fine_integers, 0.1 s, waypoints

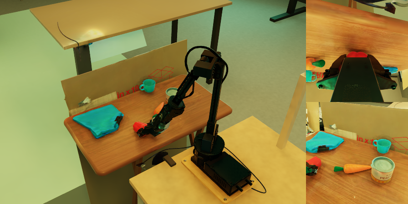R 226 104 24, 61 13 -78, -22 98 -1, 44. Camera -501 563 818, 65 -45 -61, -56 -83 0
22595,10415,2384,-2792,24577,873,4359

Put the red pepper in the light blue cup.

22595,10415,8384,359,22649,2772,3174
